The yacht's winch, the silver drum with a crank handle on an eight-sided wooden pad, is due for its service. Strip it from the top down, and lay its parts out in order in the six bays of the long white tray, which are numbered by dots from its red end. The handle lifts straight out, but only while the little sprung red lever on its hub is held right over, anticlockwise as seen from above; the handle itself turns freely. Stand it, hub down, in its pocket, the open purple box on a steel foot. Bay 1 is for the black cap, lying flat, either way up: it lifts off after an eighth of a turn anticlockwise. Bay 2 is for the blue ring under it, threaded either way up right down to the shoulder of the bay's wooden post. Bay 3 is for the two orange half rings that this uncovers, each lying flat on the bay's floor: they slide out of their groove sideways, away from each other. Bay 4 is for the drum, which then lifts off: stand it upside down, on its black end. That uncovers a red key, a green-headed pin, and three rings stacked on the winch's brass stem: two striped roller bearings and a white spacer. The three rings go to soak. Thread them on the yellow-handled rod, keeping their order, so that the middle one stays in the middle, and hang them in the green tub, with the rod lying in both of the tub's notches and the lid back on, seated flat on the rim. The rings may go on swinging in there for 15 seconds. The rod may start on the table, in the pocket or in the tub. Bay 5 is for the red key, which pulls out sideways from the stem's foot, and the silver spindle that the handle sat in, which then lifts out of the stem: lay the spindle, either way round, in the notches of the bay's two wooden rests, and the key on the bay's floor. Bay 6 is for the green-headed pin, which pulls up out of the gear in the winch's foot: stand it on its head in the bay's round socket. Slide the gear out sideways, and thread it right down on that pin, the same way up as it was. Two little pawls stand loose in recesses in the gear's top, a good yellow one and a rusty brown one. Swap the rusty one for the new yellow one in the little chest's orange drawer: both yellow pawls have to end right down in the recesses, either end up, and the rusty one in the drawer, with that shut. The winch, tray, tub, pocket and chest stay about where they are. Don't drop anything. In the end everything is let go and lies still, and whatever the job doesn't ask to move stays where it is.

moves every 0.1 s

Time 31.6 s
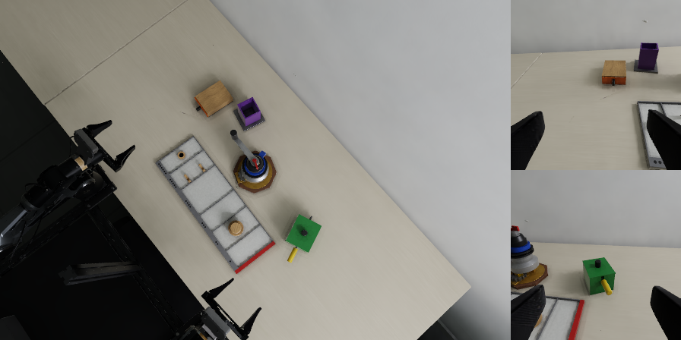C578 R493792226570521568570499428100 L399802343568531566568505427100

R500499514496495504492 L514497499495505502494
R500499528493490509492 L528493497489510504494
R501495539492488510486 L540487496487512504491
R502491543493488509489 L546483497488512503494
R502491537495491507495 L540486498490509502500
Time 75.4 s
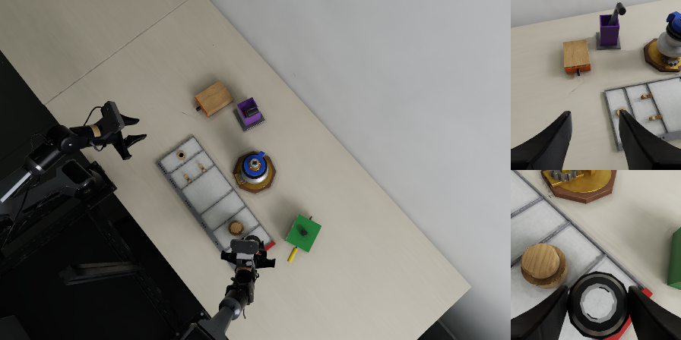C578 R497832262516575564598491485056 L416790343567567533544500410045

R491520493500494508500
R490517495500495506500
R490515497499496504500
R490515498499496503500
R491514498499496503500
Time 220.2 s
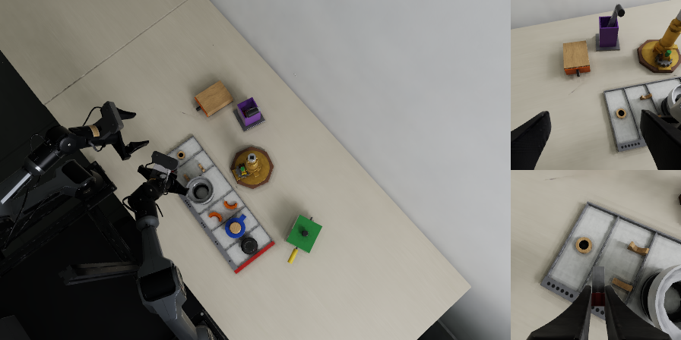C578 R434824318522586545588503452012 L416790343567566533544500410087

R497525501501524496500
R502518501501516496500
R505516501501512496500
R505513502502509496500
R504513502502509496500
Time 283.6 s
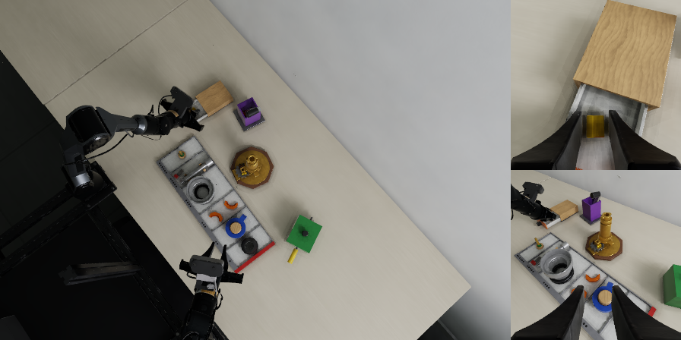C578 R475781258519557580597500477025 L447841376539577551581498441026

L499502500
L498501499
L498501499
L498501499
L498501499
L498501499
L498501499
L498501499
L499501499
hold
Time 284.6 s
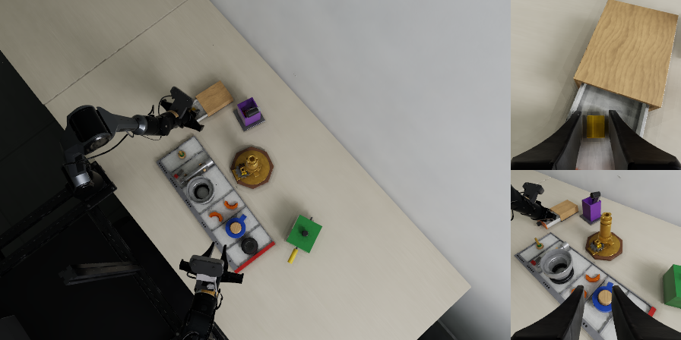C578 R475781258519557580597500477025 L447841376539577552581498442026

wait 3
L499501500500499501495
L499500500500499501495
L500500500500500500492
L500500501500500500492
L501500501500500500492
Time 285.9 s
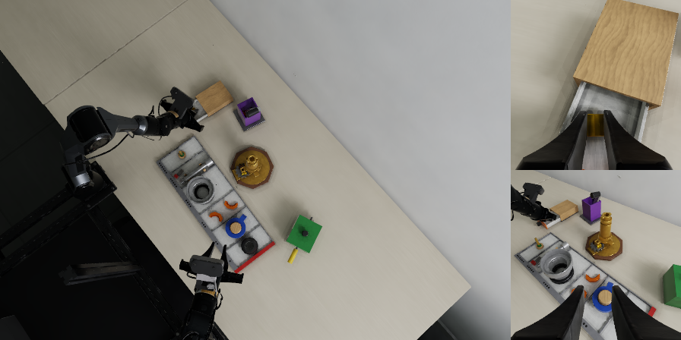C578 R475781258519557580597500477025 L447841376538577552581499442016

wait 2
L500489500500501498500
L500479500501502496500
L501472499501503494500
L500469498500503493500
L498475497497501492500
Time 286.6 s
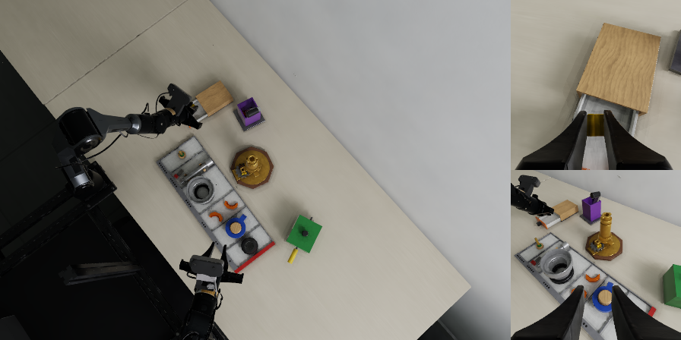C578 R475781258519557580597500477025 L447834377544574552580495440016

L497481497494500493500
L495487496490497492500
L494489496488495492500
L492491497485492492500
L491493497483490492500
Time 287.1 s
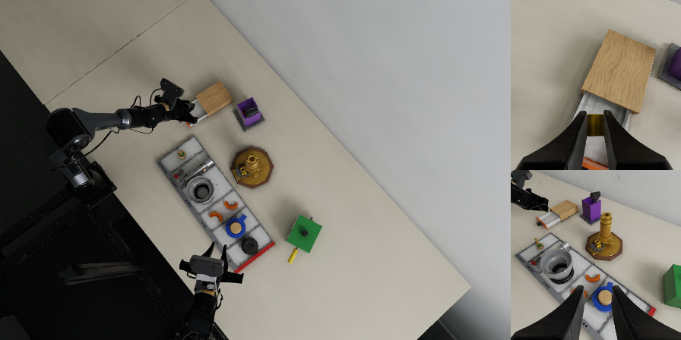C578 R475781258519557580597500477025 L445830376547576544582479447016

L491494498482488493500
L493493499482486493500
L494492499482486494500
L494493499483485495500
L493493499485486497500
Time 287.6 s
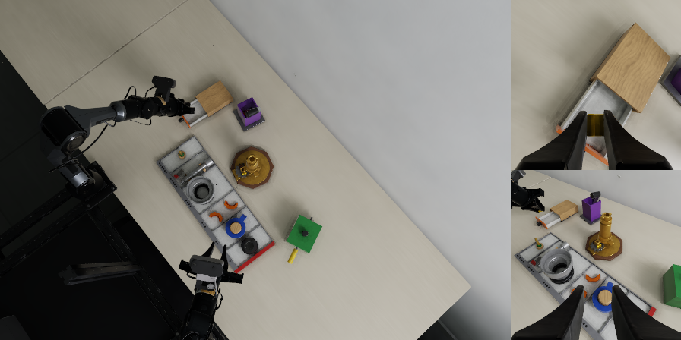C578 R475781258519557580597500477025 L441830376545583533589463472016

L492494499486486498500
L493494500487486498500
L493494500487485498500
L493494500488485497500
L492495500488485497500
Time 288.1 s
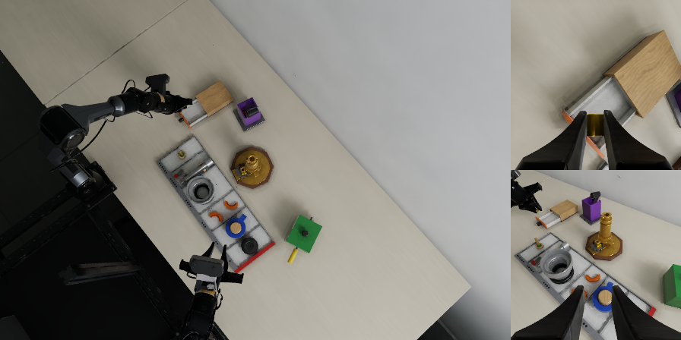C578 R475781258519557580597500477025 L438830375540588526591459498016

L492495500488485497500
L493495500488485496500
L493495500487485495500
L493496499487485495500
L494497499487486494500
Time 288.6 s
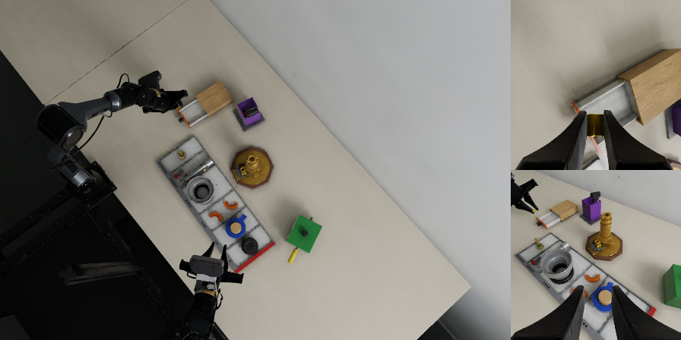C578 R475781258519557580597500477025 L435829376539590520587457523016

L494498498487486494500
L494498498487486494500
L494499498486486494500
L494500498486487494500
L494501498486487493500
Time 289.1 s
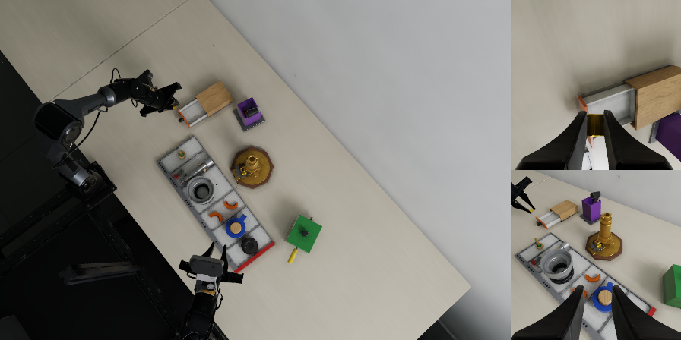C578 R475781258519557580597500477025 L432829376542590513577457547016

L495502498486487493500
L495502497486487493500
L494503496485488493500
L494503495485488493500
L494503494485488493500
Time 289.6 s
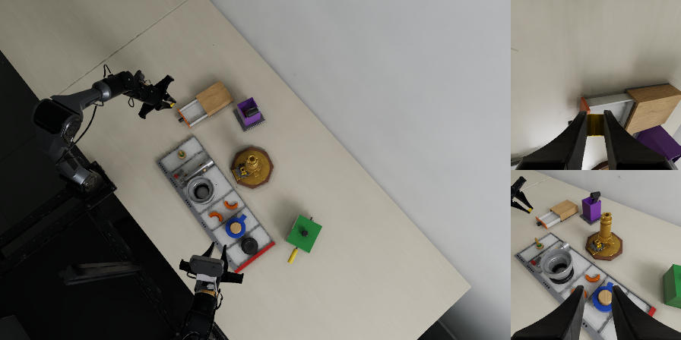C578 R475781258519557580597500477025 L430830377548587507562460568016

L494504494486488493500
L493505493485488493500
L493505493485488493500
L494505493484488493500
L494504492484488493500
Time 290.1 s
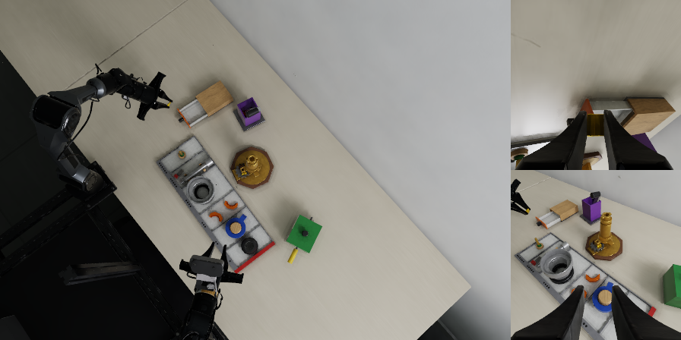C578 R475781258519557580597500477025 L427831378555584502545468583016

L494505492483487492500
L493505492483486492500
L493505493482485491500
L493505493482484491500
L494506493483485491500
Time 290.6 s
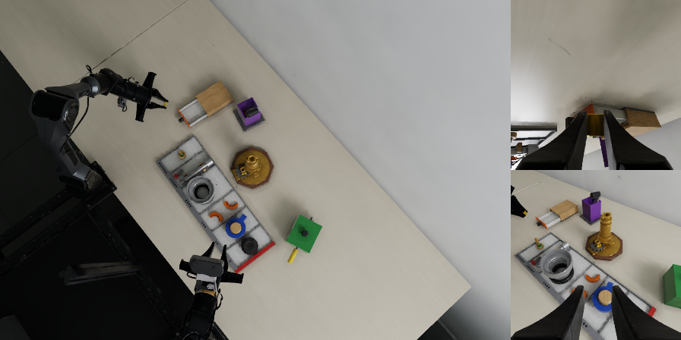C578 R475781258519557580597500477025 L423834378562578499524483596016

L496506493484486492500
L497506493486489493500
L498506493488491493500
L499507494490493494500
L501507494492495494500
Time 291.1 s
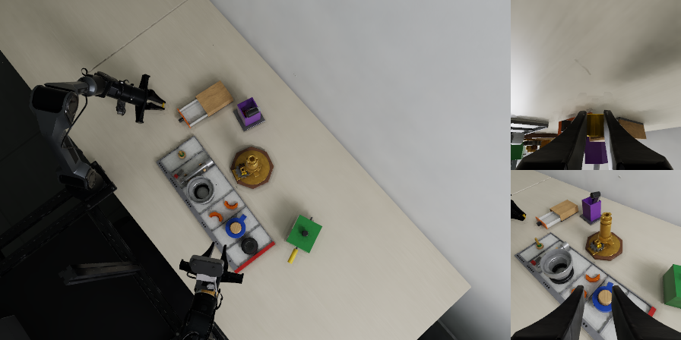C578 R475781258519557580597500477025 L421838378567574498508496600016

L502507494495498496500
L503506493497500496500
L503506493498501497500
L502507494498501497500
L502507495498500498500
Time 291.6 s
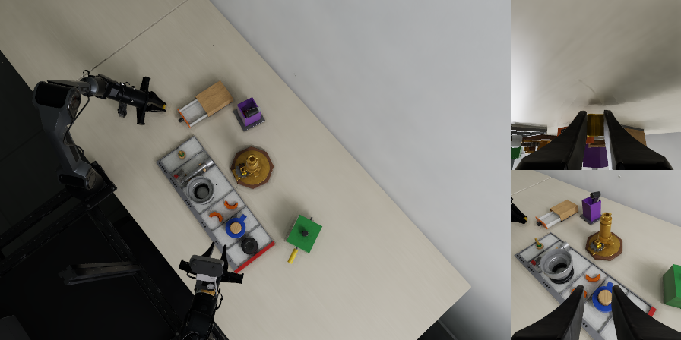C578 R475781258519557580597500477025 L421841378568573497507498600016

L502504495
L502502495
L501500495
L501500495
L501500495
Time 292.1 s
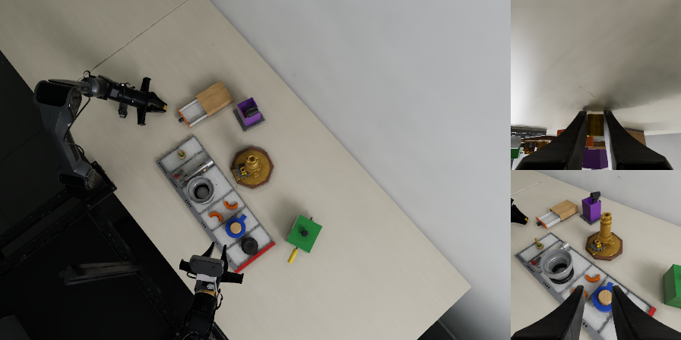C578 R475781258519557580597500477025 L421842378569572497506498600016

L501500495
L501500496
L501500496
L501500496
L500500497
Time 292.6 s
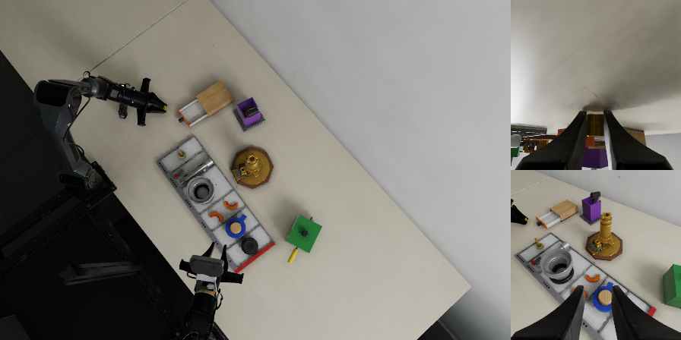C578 R475781258519557580597500477025 L421842377569572497506499600016

hold
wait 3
L501501500
L501502500
hold
hold
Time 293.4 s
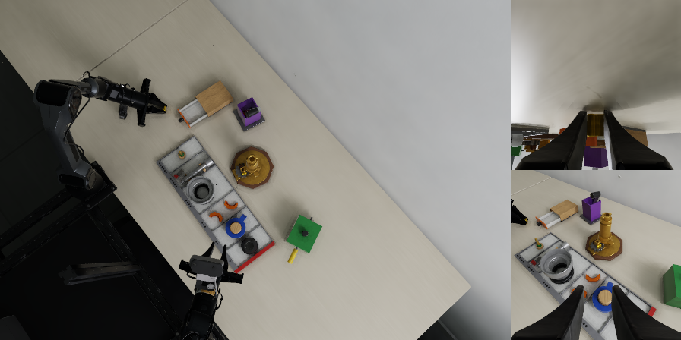C578 R475781258519557580597500477025 L421842377570572496506499600016

L499502501
L499502501
L499502501
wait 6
L500501501500500500514
L500501501500500500511
L500501500500500500505
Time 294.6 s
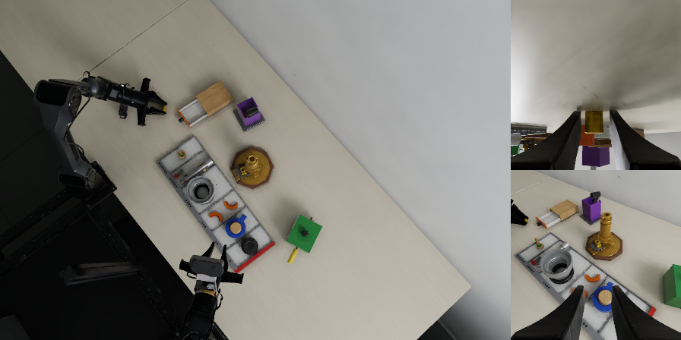C578 R475781258519557580597500477025 L422842377570571497505499600027

hold
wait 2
R502509512498503503506 L499492499
R503519524495505506506 L499484499501501501500
R504522532494506507500 L500477499
R505521536494508507505 L500474499504505500500
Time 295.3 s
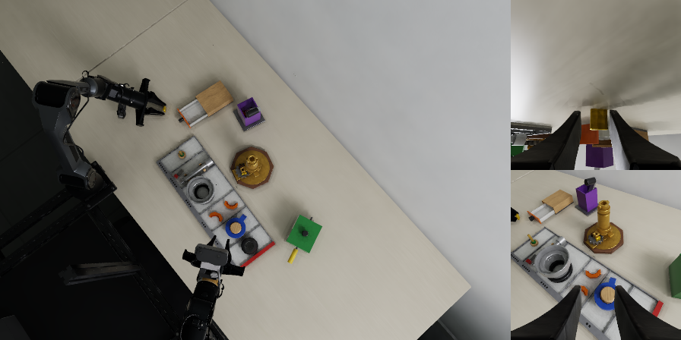C578 R476788264519565574596504471032 L420841376568573495508499600027

R505518538495509507505 L502472499507508499500
R504513532496508505500 L503476499508508498500
R503514532496509504505 L504475499510511497500
R502517535495510504500 L505475498512515497500
R502515530496509504500 L505477497511514497500
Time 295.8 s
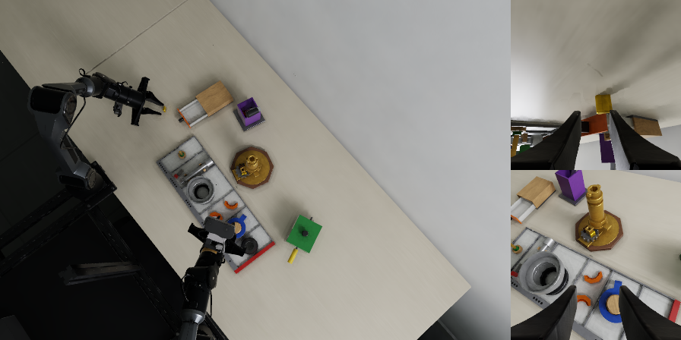C578 R478797277523573564590509457039 L419837374566575493521491597027

R503518529495511503505 L505477498512514497500
R504520531494513501500 L505477499512514497500
R503519528495513501500 L505478499511512497500
R505519529496514499505 L505478499511513497500
R505520532496516498505 L505477499511514497500
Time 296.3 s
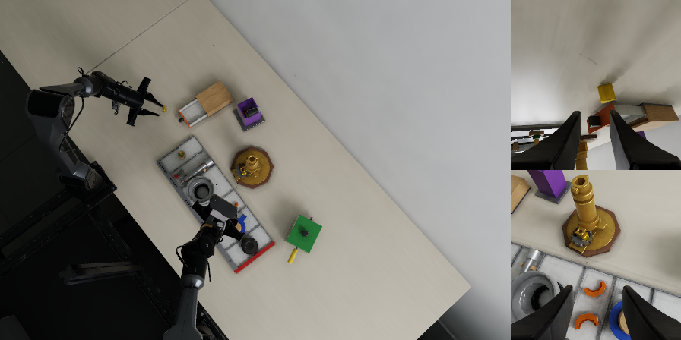C578 R480806289532578553581507441047 L418834373565576491537479591027

R505518530496515498500 L505478499510513497500
R505519530497516497505 L505478499511513497500
R506521531498517496505 L505478499511513497500
R505519529499516496500 L505478499511512497500
R506520529499516496506 L505478499511512497500
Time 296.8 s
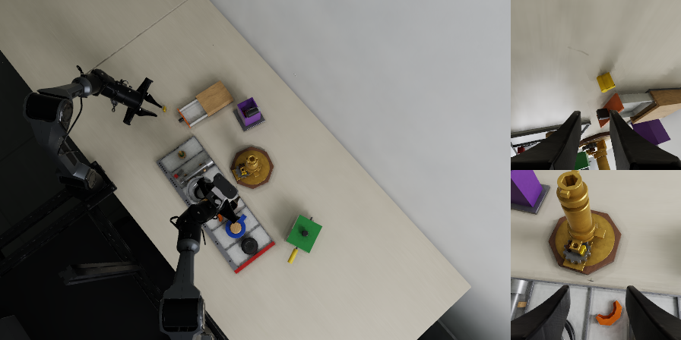C578 R482816302544579542566503425053 L418832372563577489550470581027

R506520531500516496506 L505478498511513497500
R505520531500516496500 L505478498511513498500
R505518528500514497506 L505479498510512498500
R504514523501511497505 L505480499509510497500
R503511518501509498500 L505481500507508497500
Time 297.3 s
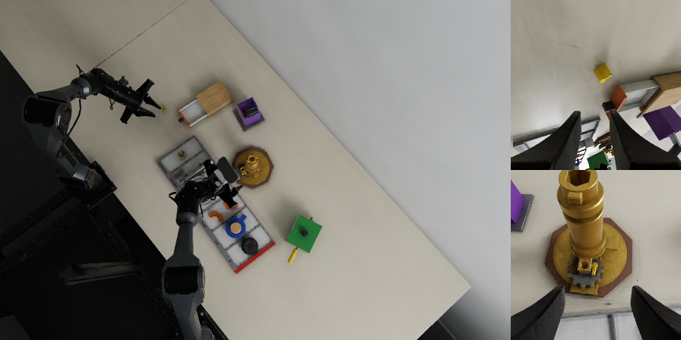C578 R484825314554578533551501414062 L417829370561578489561462570027

R501509515501508499500 L505482500506507497500
R501507512500507499500 L505482500506506497500
R500505509500506499500 L505483500506505497500
R500504507500505499500 L505483501505505497500
R499504507500504499500 L505484500504505497500
